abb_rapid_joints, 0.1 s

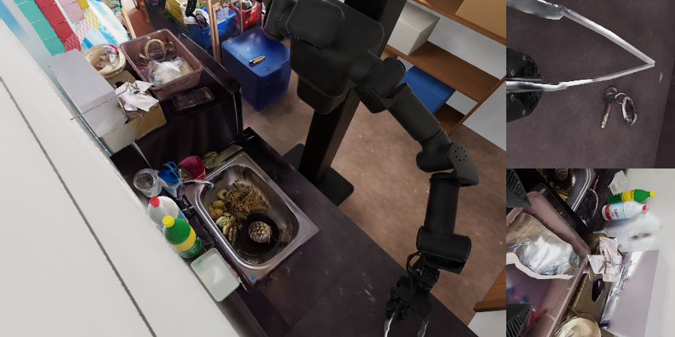R joints 62 -52 -105 -114 -45 53 80, 273 -548 526, 70 40 -59, 51 -86 1, 103. L joints 12 64 16 -65 54 41 -13, 354 752 91, 50 23 -84, 33 -94 -6, 12. Camera 744 468 1188, -33 -38 -87, -75 66 0
T_ROB_R: MoveAbsJ [61.5,-52.2,-105.2,-113.7,-45.1,52.9,80.0], vmax, fine, tool0;
T_ROB_R: g_MoveTo 103.0;
T_ROB_L: MoveAbsJ [12.2,63.7,16.4,-64.8,54.0,41.2,-12.7], vmax, fine, tool0;
T_ROB_L: g_MoveTo 12.2;

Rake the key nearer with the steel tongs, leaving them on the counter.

T_ROB_L: MoveAbsJ [2.7,61.5,7.6,-56.3,49.5,36.4,-16.5], vmax, fine, tool0;
T_ROB_L: g_MoveTo 0.0;
